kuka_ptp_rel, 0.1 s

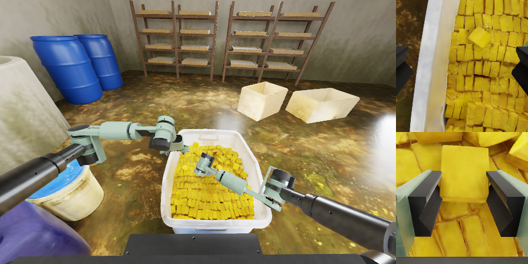R joints 147 -103 -133 -44 -6 78 79, 696 -104 243, 63 -25 -74, -35 -94 1, 34. L joints 13 83 -16 -93 -51 98 -98, 624 105 473, 42 2 -91, 8 -100 1, 74. Torso joints 159. Base. Camera 102 -2 1027, 79 -2 -61, -1 -100 2

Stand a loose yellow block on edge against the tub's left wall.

R: PTP_REL {A1 -0.04, A2 0.04, A3 0.00, A4 -0.51, A5 0.01, A6 0.43, A7 0.01}
R: GRIP(29.1)
L: GRIP(75.4)
